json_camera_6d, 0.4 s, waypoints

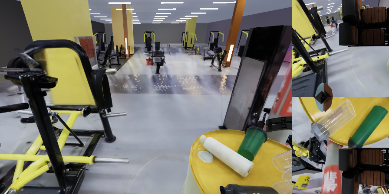R 618 150 540, 49 60 63, 55 34 -76, 144, tips -79 -43 124, -125 -204 92, -100 -216 87, -14 -82 62, 5 -92 52. L -368 534 580, -32 8 94, 94 -5 32, 147, tips -81 47 121, -118 210 87, -92 222 82, -12 82 61, 8 92 53. Base. Head 0 24. Camera 544, 0 -91 -41
{"right": {"position": [0.618, 0.150, 0.540], "rotation": [0.675, -0.720, 0.162, 0.548, 0.343, -0.762], "gripper": 0.144, "thumb": [-0.079, -0.043, 0.124], "index": [-0.125, -0.204, 0.092], "middle": [-0.100, -0.216, 0.087], "ring": [-0.014, -0.082, 0.062], "little": [0.005, -0.092, 0.052]}, "left": {"position": [-0.368, 0.534, 0.580], "rotation": [-0.078, -0.995, 0.060, 0.945, -0.054, 0.324], "gripper": 0.147, "thumb": [-0.081, 0.047, 0.121], "index": [-0.118, 0.210, 0.087], "middle": [-0.092, 0.222, 0.082], "ring": [-0.012, 0.082, 0.061], "little": [0.008, 0.092, 0.053]}, "base": [0.000, 0.000, 0.000], "head": [0.000, 0.427]}

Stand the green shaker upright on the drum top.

{"right": {"position": [0.618, 0.150, 0.540], "rotation": [0.678, -0.717, 0.162, 0.547, 0.345, -0.762], "gripper": 0.145, "thumb": [-0.079, -0.043, 0.124], "index": [-0.125, -0.204, 0.091], "middle": [-0.101, -0.217, 0.086], "ring": [-0.014, -0.081, 0.062], "little": [0.005, -0.092, 0.053]}, "left": {"position": [-0.368, 0.534, 0.580], "rotation": [-0.078, -0.995, 0.060, 0.945, -0.054, 0.324], "gripper": 0.147, "thumb": [-0.081, 0.047, 0.121], "index": [-0.118, 0.210, 0.087], "middle": [-0.092, 0.222, 0.082], "ring": [-0.012, 0.083, 0.061], "little": [0.008, 0.092, 0.053]}, "base": [0.020, -0.002, 0.029], "head": [0.000, 0.427]}
